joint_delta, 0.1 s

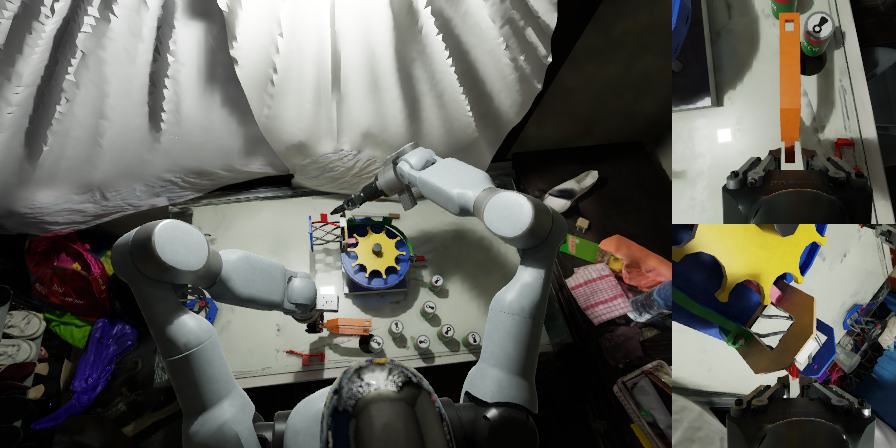R joints -136 -74 63 66 -49 31 46, 585 11 206, -3 74 -67, -61 52 60, 11. L joints -55 -71 122 -123 -84 24 8, 291 70 67, -2 -18 -98, -99 13 0, 24. Camera 14 46 1230, 46 -3 -89, -8 -100 0

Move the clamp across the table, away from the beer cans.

R500500500500500500500499 L510494502506498497492501
